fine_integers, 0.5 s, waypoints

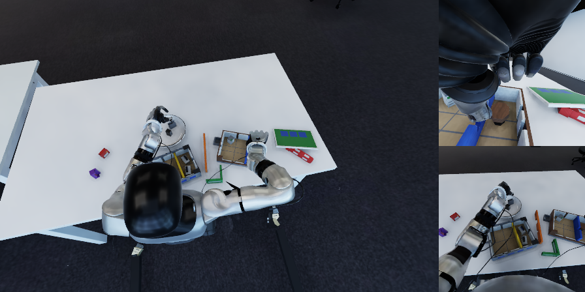R 284 -324 74, 13 -6 -99, -94 31 -15, 44, tips -15 -68 136, -15 -126 133, 0 -81 80, 14 -82 76, 29 -85 72. L 466 23 101, 39 -66 -64, 89 44 9, 33, tips -7 70 135, -10 116 132, 0 80 79, 14 84 74, 31 84 74. Camera -142 -125 831, 50 -6 -87, -14 -99 0
28394,-32385,7413,-17884,24813,-1898,4407,-1464,-6813,13567,-1472,-12625,13274,-14,-8069,7999,1423,-8236,7602,2906,-8457,7233,46555,2333,10123,12627,19349,-4827,3293,-743,6981,13474,-1037,11554,13249,-47,8015,7950,1430,8362,7413,3069,8401,7438

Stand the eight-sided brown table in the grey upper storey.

28217,-33531,3771,-17831,24773,-1653,4785,-1455,-6844,13562,-1462,-12592,13273,-11,-8065,8013,1423,-8236,7600,2906,-8457,7232,46555,2325,10127,12635,19331,-4819,3716,-723,7055,13450,-1021,11480,13235,-48,8017,7944,1429,8365,7407,3069,8401,7438
